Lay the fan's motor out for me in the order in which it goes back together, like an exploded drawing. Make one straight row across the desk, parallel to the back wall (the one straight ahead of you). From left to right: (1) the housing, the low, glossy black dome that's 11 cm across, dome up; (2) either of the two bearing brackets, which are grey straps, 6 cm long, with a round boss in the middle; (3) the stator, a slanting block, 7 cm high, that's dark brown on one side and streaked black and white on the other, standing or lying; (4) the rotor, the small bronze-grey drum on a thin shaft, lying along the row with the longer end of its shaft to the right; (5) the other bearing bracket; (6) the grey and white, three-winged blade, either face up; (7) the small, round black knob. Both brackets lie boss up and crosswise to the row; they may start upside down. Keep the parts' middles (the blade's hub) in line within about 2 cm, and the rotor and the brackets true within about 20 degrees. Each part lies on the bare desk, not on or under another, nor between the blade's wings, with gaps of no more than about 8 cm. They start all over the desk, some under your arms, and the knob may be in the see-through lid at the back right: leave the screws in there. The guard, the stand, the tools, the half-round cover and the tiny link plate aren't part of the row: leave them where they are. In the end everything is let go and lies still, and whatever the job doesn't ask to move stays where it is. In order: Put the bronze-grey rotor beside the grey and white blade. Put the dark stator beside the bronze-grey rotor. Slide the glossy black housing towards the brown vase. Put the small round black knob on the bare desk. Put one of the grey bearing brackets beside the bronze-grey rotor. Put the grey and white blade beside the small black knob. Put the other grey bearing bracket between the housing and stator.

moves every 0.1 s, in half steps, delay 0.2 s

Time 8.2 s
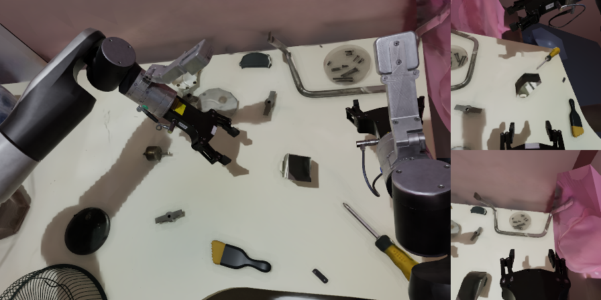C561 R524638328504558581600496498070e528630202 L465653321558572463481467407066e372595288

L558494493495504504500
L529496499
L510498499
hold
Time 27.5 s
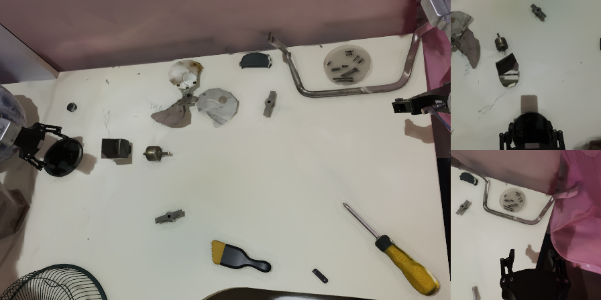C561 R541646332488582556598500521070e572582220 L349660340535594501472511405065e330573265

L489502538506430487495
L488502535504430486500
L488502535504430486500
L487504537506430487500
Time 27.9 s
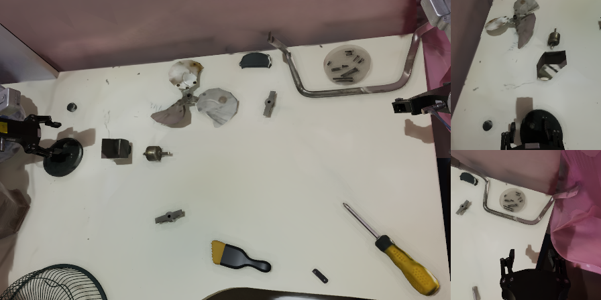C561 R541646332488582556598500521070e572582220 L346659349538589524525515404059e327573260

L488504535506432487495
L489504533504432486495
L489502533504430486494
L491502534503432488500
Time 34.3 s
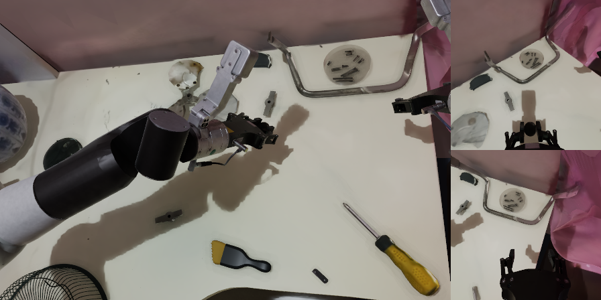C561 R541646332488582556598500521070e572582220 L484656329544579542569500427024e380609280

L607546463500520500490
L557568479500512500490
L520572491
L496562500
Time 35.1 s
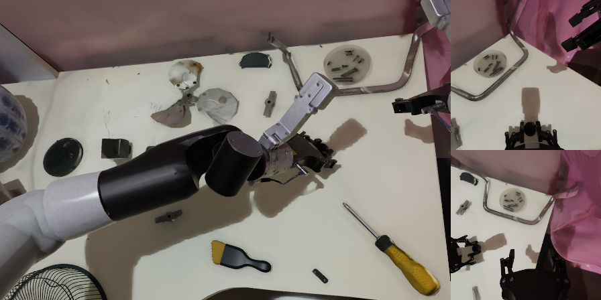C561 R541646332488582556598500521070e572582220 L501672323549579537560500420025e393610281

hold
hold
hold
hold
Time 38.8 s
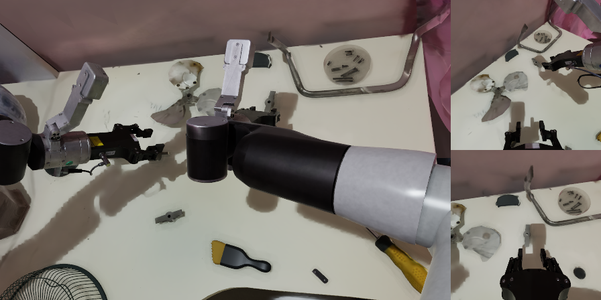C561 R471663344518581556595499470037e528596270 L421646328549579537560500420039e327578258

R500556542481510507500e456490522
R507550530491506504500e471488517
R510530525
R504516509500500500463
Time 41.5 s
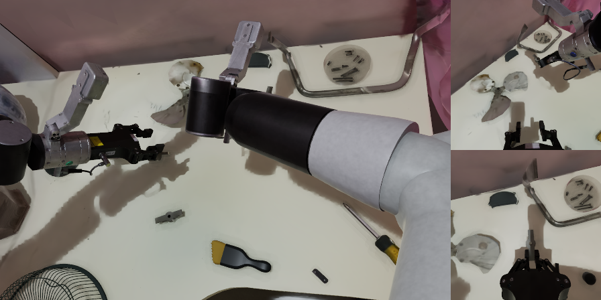C561 R471665349517587547594501465011e527590274 L422645328551578536560497420039e326578257

R453454455516494562490 L507496488473478456500
R458464442515494570490 L501498487469472451500
R456468438517492576490 L504498486468472445500
R459468437517494576490 L503500483466472444500
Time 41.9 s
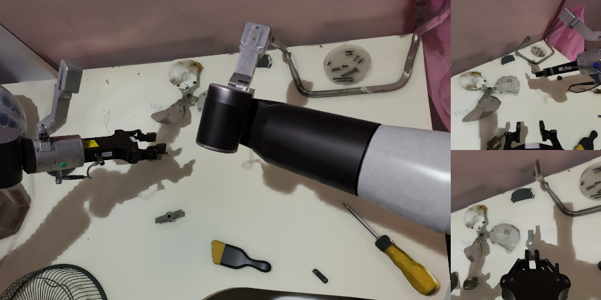C561 R460655342481580556587540472011e540592264 L424643325569565532565464433039e324577253

R461472434515494575490 L500500484463472445500
R456470433515492575490 L503502480463472445500
R458474434515494575490e521552405 L504502482465472446500
R460476438513494571490e500558420 L507504481466474444505
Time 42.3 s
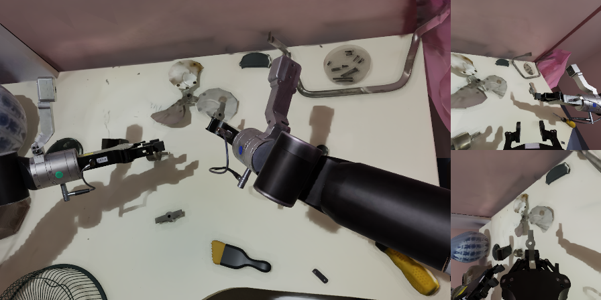C561 R449645330439547563552584487011e554600246 L427639322586539535551424459039e323577248

R462484439510494567490 L510502480464474443505
R474492458509496550490 L508504479466474449500
R477498469505496534490 L510504480469476451500e510546480
R489500487501498517490 L508506484476484462500e510542480
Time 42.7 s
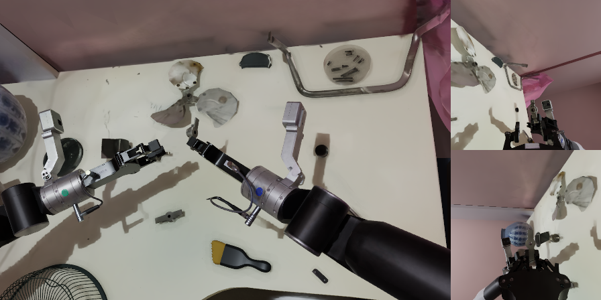C561 R440638318422504562505600500011e554609234 L428637319588509547515402489043e324583246

R496504495e492514486 L505506489481488474500
Re496510488 L501504498491494488500
L501504498
hold
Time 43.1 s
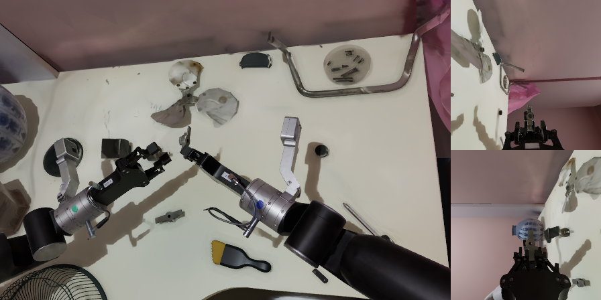C561 R439638317421500561500600500011e552612232 L429637317585500552500400500043e325588244

hold
L500504500
hold
hold
hold
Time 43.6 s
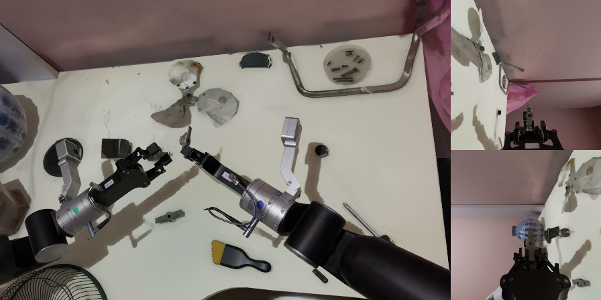C561 R439638317421500562500600500011e552612231 L429638317585500552500400500043e326589244

L514502508
L526502516
L539498524
L547496531
L540494527
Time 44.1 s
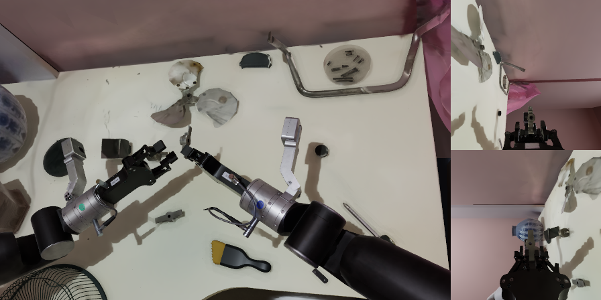C561 R439638317421500562500600499011e552613231 L435639320585500552500400501043e328593245

L530494521e519530500
L514498511500498500460e510520495
L505500503498498499460
L500502500500500500469
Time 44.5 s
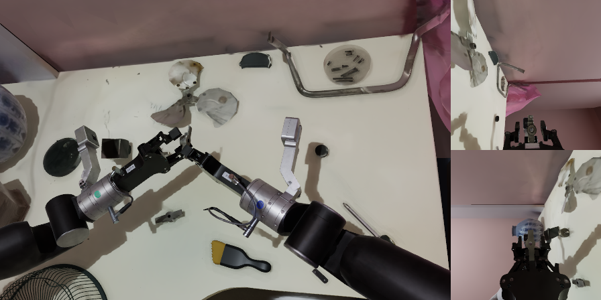C561 R439638317421500562500600499011e552613231 L440638323585500553500400500026e331597247

L500500500500500500481
L500500500500500500481
L500500500500500500481
R502498501502500501522
R502498501502500501522
R500500500500500500518
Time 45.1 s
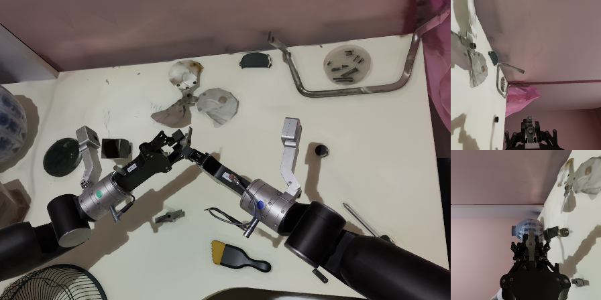C561 R439638317421500562500600500021e551613231 L440638323585500553500400500020e331598246

hold
hold
hold
hold
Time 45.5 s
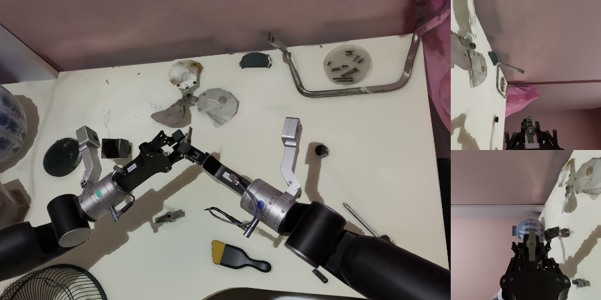C561 R440638317421500562500600500032e553611229 L440638323585500553500400500020e330597246

R519500484 L486500492
R539500470 L474500484
R552504461e534478453 L481500489
R551504459e534476453 L494500494
R530504474 L501496498
R511504490
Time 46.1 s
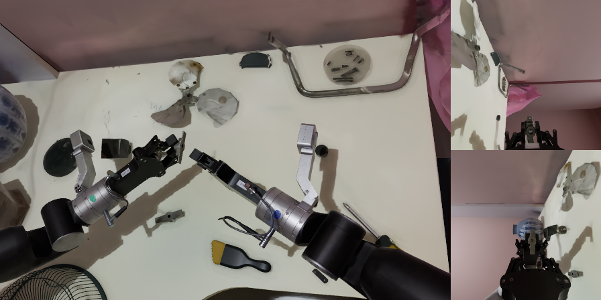C561 R448638311421500562500600500032e557609225 L437638322585500553500400500020e329595245

hold
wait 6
R520502494 L496508502502500513490
R538506488 L495514504503500525490
R576518479 L490522513507500546490
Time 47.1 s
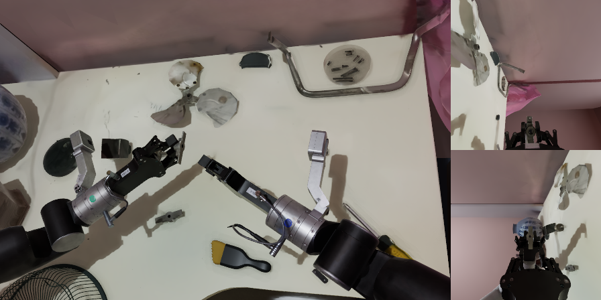C561 R450638309421499561499600500032e560606221 L437639321585503553503400500020e328594245

R600522470 L485530517509500562490
R618530469 L483530520511500570490
R618532469 L483532520512500573490
R592526476 L485528521512500573490e514514520
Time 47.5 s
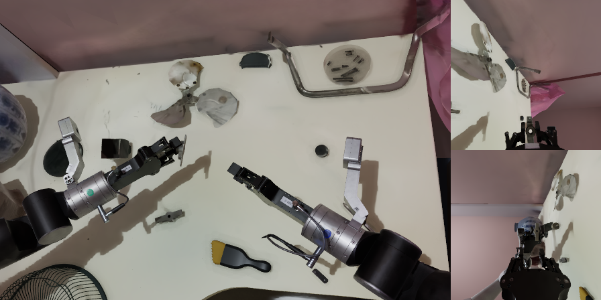C561 R470641302421498561498600501032e566597216 L433648325574540554551414495020e327590248

R564520483 L486528522512500573490e527534528
R531510491 L495530520513500571490
R513510498 L495530520513500571490
R500504500 L497536520511502570490
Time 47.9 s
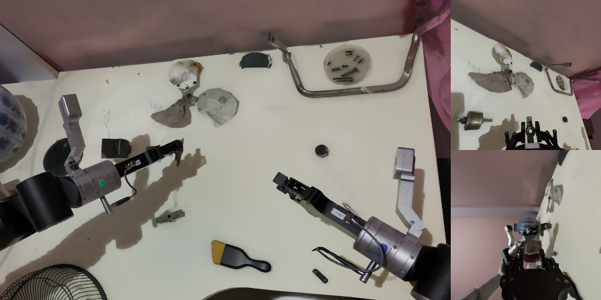C561 R481643300421500562500600500032e569591212 L428656328545567559586450491020e332593253

R500504500 L498542522511502570490
L501554514506500548490
L509562508503500525490
L498556503502500513490
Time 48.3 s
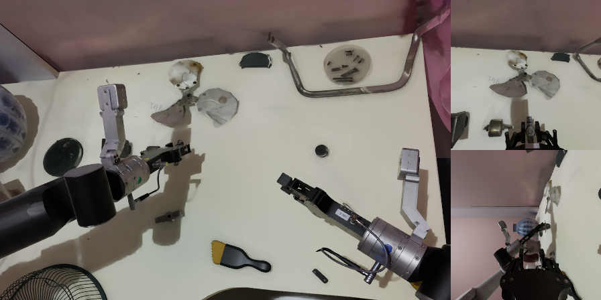C561 R481644300421500562500600500032e570591212 L426664332512577563599494488020e343603263

L501542498e513522489
Re499504490 L498522499500500500517e507514488
Re499504490 L501510498498498499517
L500506500500498500514
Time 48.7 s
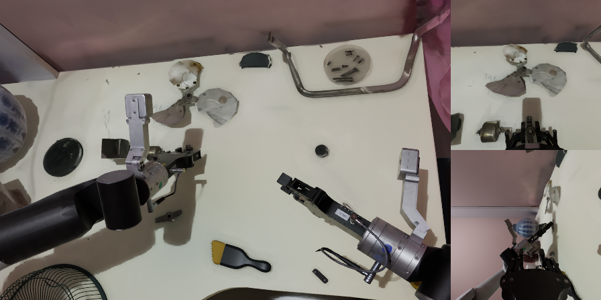C561 R481644300421500561500600500032e569591212 L426672332508576564599500488021e348607264

hold
hold
hold
hold
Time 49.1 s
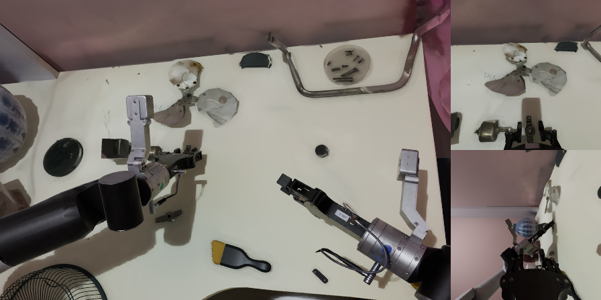C561 R481644299421500562500600500032e569591211 L426673332508576564599500488035e349608263

hold
hold
hold
hold
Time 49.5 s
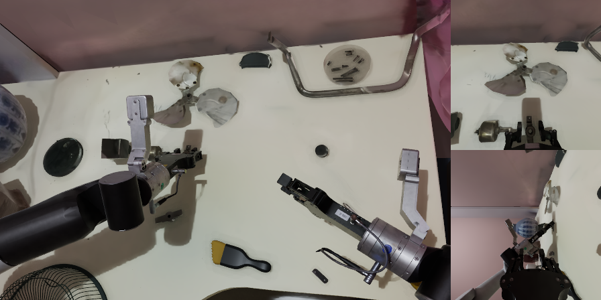C561 R481644300421500562500600500032e569591211 L426673332508576564599500489035e348608263

L499482494
L498466487
L501442506498502499500
L499426528
L501438578497500501496
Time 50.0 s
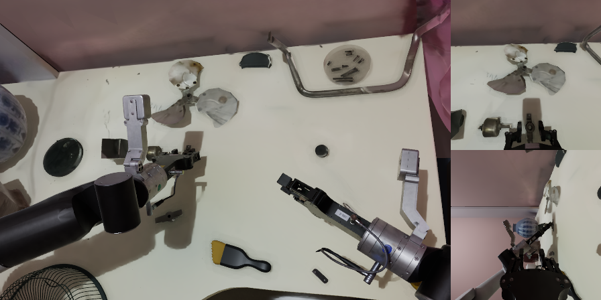C561 R481644300421500562500600500032e569591211 L426668331507578562599500488035e349606265

L508464610493502500500
L510474621487502502494
L507476612482502503500
L509478585486500501500
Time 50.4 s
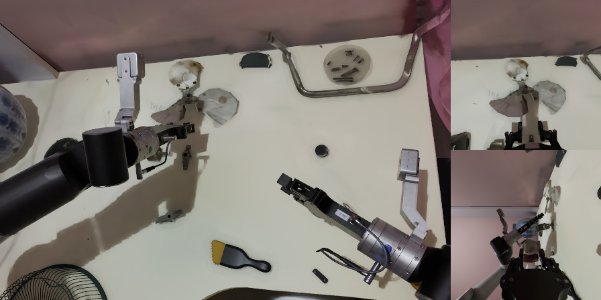C561 R481644300421500562500600500032e569591211 L426661348507582557599501487031e353602273

L506480562491500499500
L506490529494502499500
L503492511
hold
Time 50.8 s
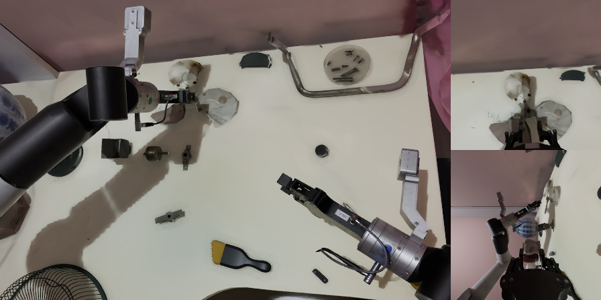C561 R481644300421500562500600500032e569591211 L427658361507587550599500486029e360599281

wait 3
L502514508
L504528517
L501544522
L503552525
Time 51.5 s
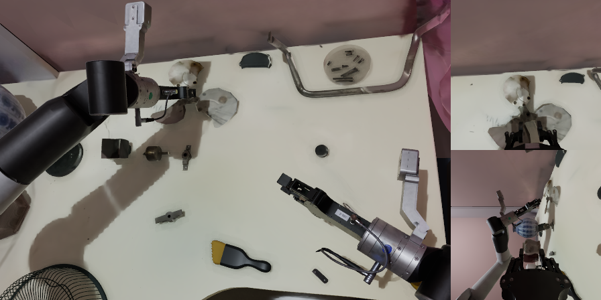C561 R481644300421500562500600500032e569591211 L428660363508587549599499486029e362599282

L501544522
L501530517
L500516512502498501485
L500510504502498501485
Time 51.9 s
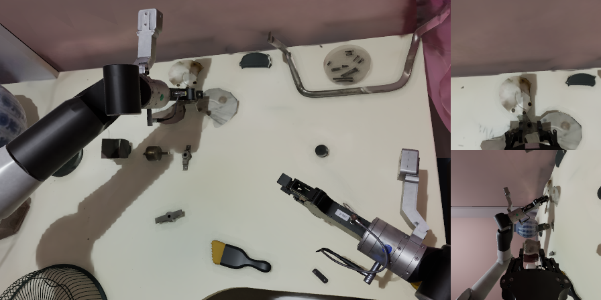C561 R481644300421500562500600500032e569591211 L429669367508587549599500485029e366600283

L498508499499500502476
L499506497497500501484
L499506497498500499487
L499506497500500500487
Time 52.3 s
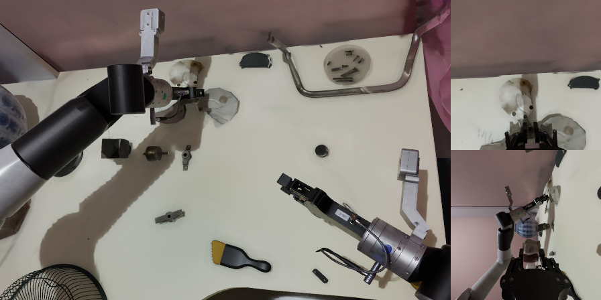C561 R481644300421500562500600500032e569591211 L429669368507586550599500486013e367601283

L498506496500500500488
L497490493
L497474493
L498462496
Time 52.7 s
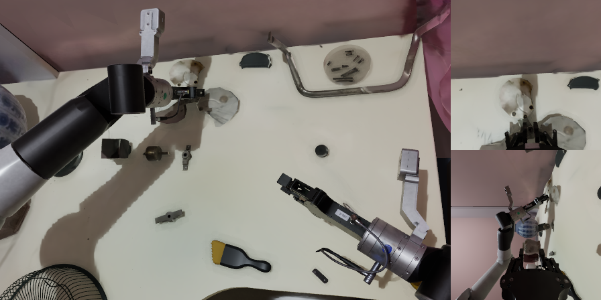C561 R481644300421500562500600500032e569591211 L429669367507587550599500486013e366600283

L499454502
L500468504
L500484507
L499492506
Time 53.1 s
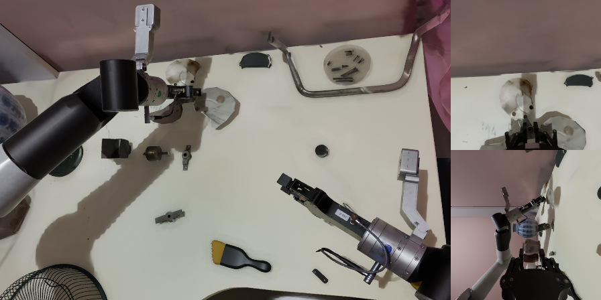C561 R481644300421500562500600500032e569591211 L429664366507587549599500486013e365600283

L499492506
L499492506
L499492506
L498494503
L499496502
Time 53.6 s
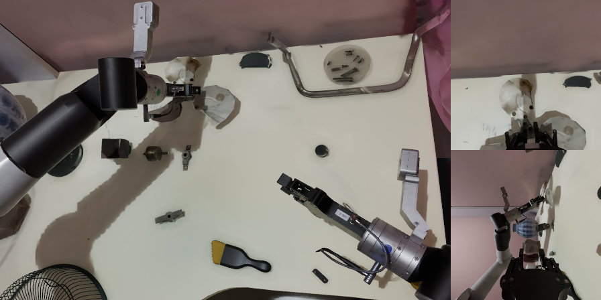C561 R481644300421500562500600500032e569591211 L429663367507587549599500486013e365599283

hold
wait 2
L506484494500502500490
L513470487
L541474460500516500490
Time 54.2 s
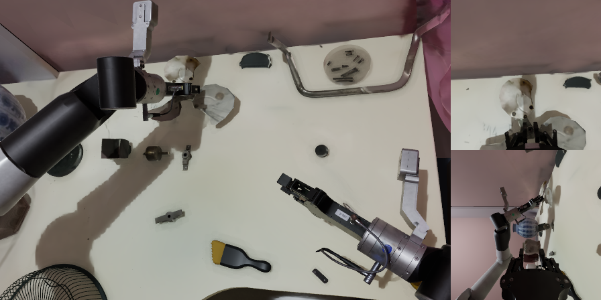C561 R481644300421500562500600500032e569591211 L429661366507587550599500486013e364599283

L565488432500528500490
L580500411498534499490
L585504404497536501490
L586504405499536502490
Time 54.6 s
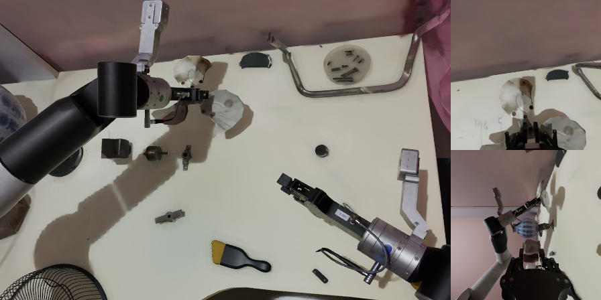C561 R481644300421500562500600500032e569591211 L442657352516586547595500467013e364600282

L592504404500538500490
L589512404498536499490
L586520405498536499490
L558540437498524499490
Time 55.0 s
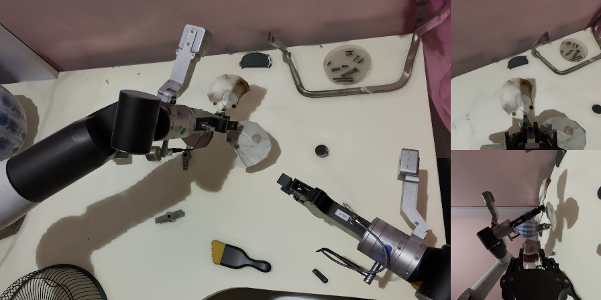C561 R481644300421500562500600500032e569591211 L459659334527586542583501445013e367602282

L526558469498510499490
L505556489
L501542491e508520486
L501520494497500501514e506514490
